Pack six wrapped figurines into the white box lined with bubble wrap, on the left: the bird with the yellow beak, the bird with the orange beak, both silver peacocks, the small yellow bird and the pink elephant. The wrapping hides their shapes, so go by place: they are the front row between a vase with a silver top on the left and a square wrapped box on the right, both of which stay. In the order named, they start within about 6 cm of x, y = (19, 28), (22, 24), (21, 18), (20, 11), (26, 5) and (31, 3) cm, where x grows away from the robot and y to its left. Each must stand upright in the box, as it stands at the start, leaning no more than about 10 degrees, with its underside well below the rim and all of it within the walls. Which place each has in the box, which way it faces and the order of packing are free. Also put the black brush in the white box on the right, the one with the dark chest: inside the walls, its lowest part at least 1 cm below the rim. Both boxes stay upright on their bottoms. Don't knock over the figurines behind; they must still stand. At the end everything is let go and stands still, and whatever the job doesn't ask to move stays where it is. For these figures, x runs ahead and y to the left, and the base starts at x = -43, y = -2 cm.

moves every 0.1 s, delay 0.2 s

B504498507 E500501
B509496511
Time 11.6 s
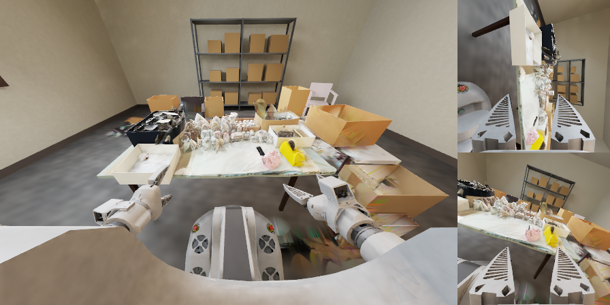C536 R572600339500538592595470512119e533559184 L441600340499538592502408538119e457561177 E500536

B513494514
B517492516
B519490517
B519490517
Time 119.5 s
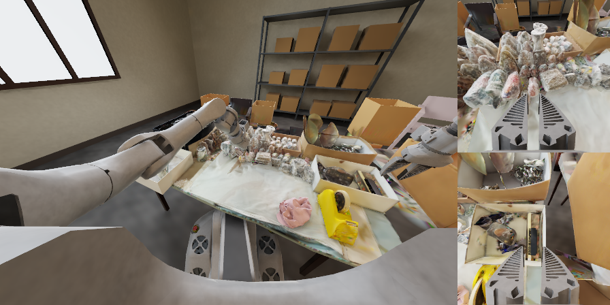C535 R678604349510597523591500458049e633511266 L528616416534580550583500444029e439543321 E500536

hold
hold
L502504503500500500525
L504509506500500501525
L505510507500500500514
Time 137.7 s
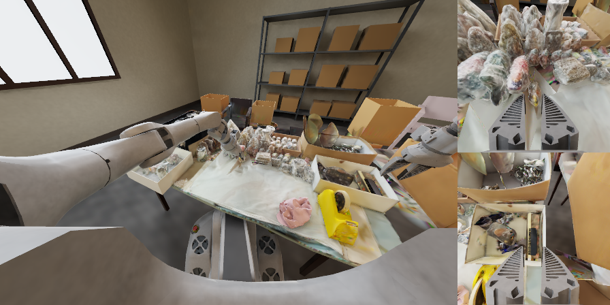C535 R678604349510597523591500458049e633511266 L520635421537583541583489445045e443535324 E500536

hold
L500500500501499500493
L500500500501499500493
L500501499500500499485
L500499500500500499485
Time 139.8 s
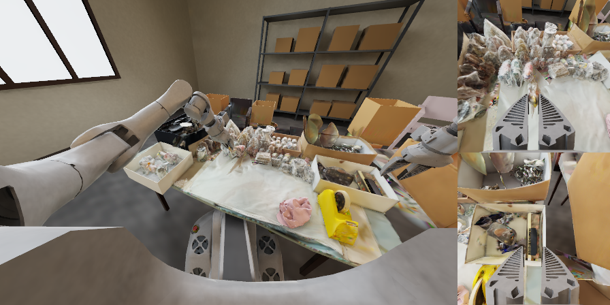C535 R678604349510597523591500458049e633511266 L503605408537583541583490445026e418536317 E500536

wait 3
L492501500500499500490e495500497
L473501503500498499490e484499491
L449501505499496498490e470496483
L425501505500494499490e459493474
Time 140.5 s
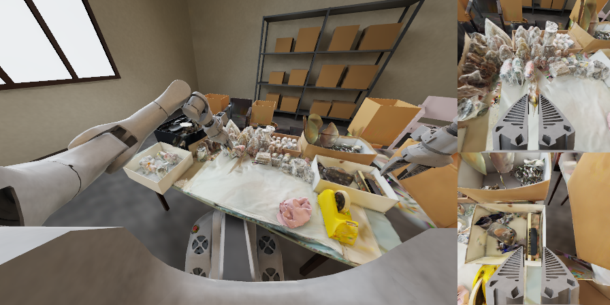C535 R678604349510597523591500458049e633511266 L499605408538583541583489446026e414535314 E500536

L410499500500493500490e453489466
L405497495500493500490e454485461
L408494490501494501490e458483459
L418492485501495502490e466482460
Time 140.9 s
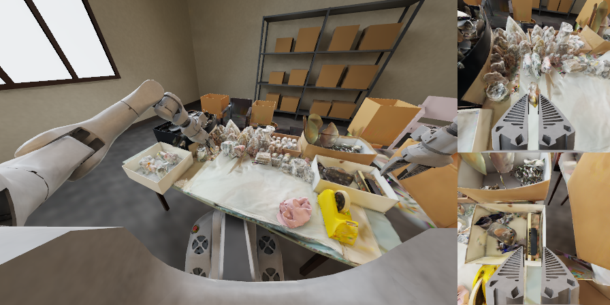C535 R678604349510597523591500458049e633511266 L472605408536583543587487452026e401532305 E500536

L436492485500497502490e476484468
L460494490500498502490e486489480
L483497495e494495491
L496499498
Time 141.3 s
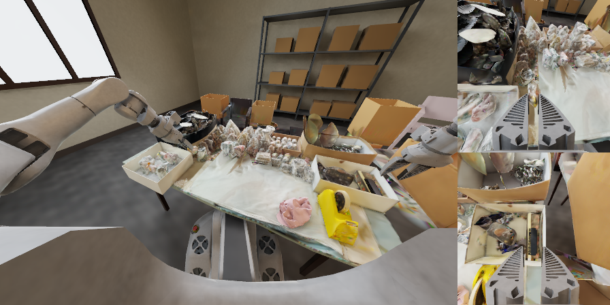C535 R678604349510597523591500458049e633511266 L443602403532583545589489456026e389526292 E500536

hold
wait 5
L497501503e500499500
L485503510500498499490e500497501
L466504518501496499490e500494501
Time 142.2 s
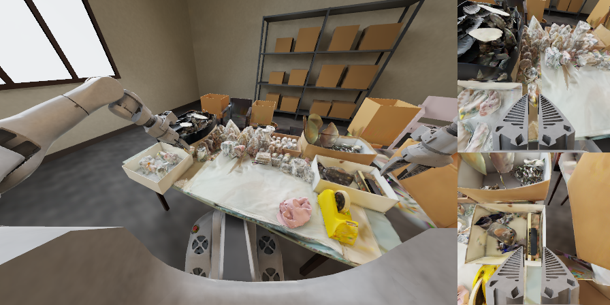C535 R678604349510597523591500458049e633511266 L441602402532583545589489456026e387525290 E500536

L455504520501496500490e500491500
L451504517501496501490e500490501
L456500513501497501490e500491500
L469499508e500494500
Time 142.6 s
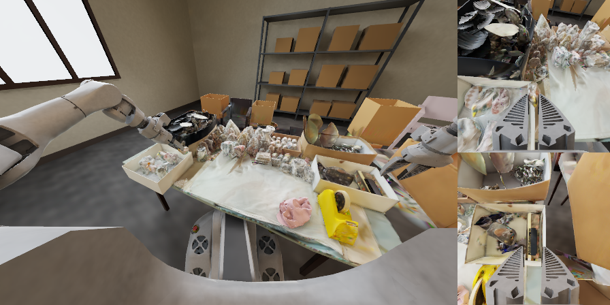C535 R678604349510597523591500458049e633511266 L426606408531583546591488460026e387523291 E500536

L486498505e500497500
L495499503
L497499502
L497499502
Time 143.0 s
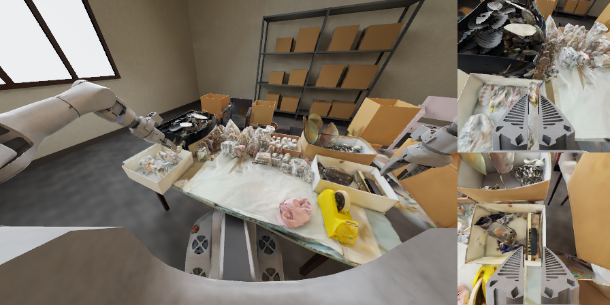C535 R678604349510597523591500458049e633511266 L419606409530583546592489461026e387521291 E500536

L497499502
L497500501
L498500501
hold
hold
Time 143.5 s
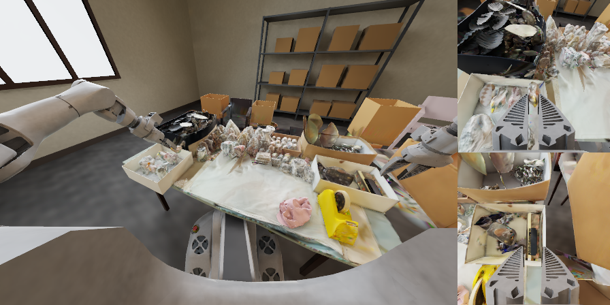C535 R678604349510597523591500458049e633511266 L418605410530583547592489461026e387521291 E500536

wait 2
L500516502e501506501
L500551503501500500490e503520502
L500580499e504532501
L500573493e504529500
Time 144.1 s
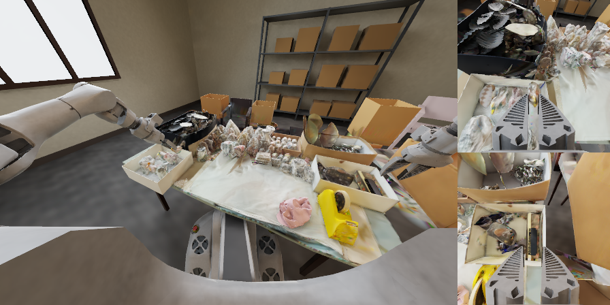C535 R678604349510597523591500458049e633511266 L418612412530582548592490461025e388524291 E500536

L502539493e502515499
L501512496
L500502499
hold
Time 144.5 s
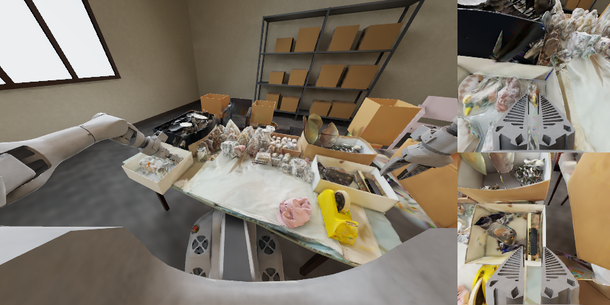C535 R678604349510597523591500458049e633511266 L418630410530583548592490461025e389531292 E500536

hold
L500501499501500500516
L500501499501500500516
L501499500500500499512
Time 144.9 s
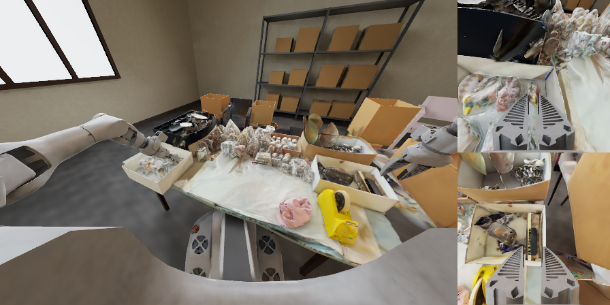C535 R678604349510597523591500458049e633511266 L418631410529583548592490461027e389531292 E500536

L501498501
hold
hold
L498479497e496491496
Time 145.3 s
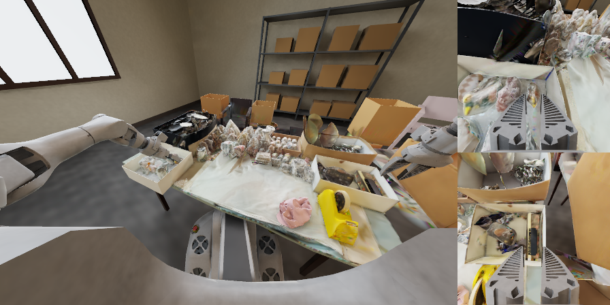C535 R678604349510597523591500458049e633511266 L418631410530583548592489461040e388530291 E500536

L495440491e489475487
L492428488500500501500e488470484
L493459493e494483491
L497489498
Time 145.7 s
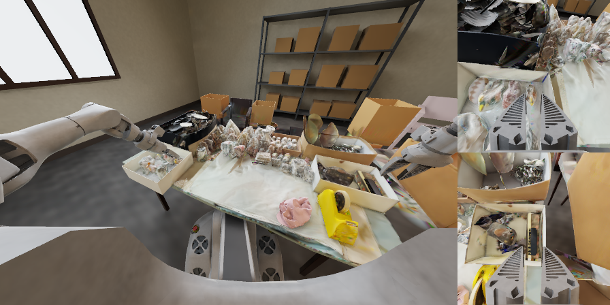C535 R678604349510597523591500458049e633511266 L417613407530583548592490461040e386526288 E500536

hold
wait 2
L488489490498500503500e498489496
L458468466493500510500e493469485
L433451447491498514500e489456473
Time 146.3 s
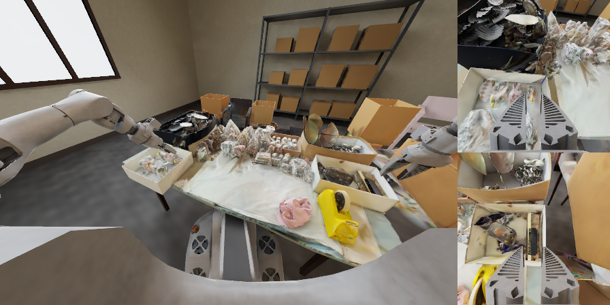C535 R678604349510597523591500458049e633511266 L415610405528584546592491461040e384520285 E500536

L441452456494496510500e491464472
L470471481498496505500e495483484
L492489496
hold
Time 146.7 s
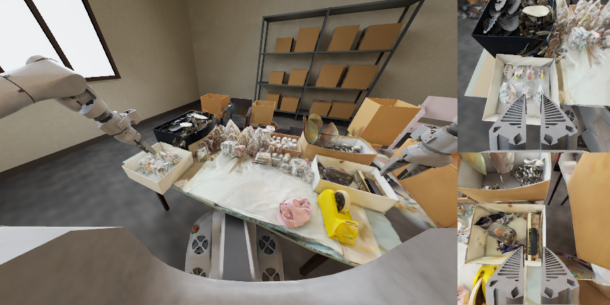C535 R678604349510597523591500458049e633511266 L396597388515591538593499464040e382510279 E500536

hold
hold
hold
hold
hold
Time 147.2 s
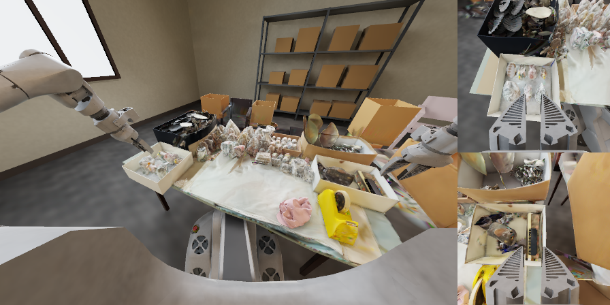C535 R678604349510597523591500458049e633511266 L395596388514592538594500465040e382509278 E500536

hold
hold
hold
hold
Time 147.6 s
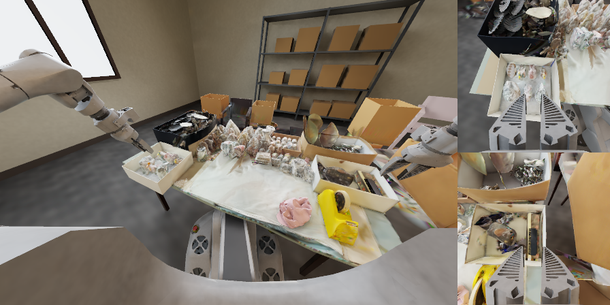C535 R678604349510597523591500458049e633511266 L395596388514592538594500465040e382509278 E500536

hold
hold
hold
hold
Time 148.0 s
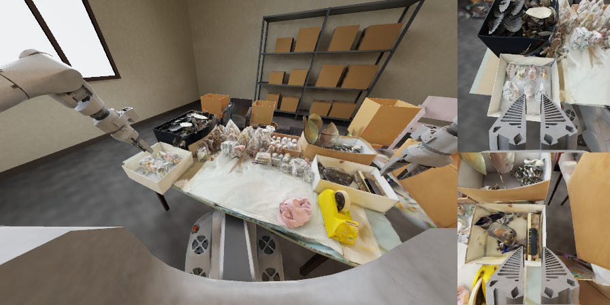C535 R678604349510597523591500458049e633511266 L395596388514592538594500465040e382509278 E500536

done
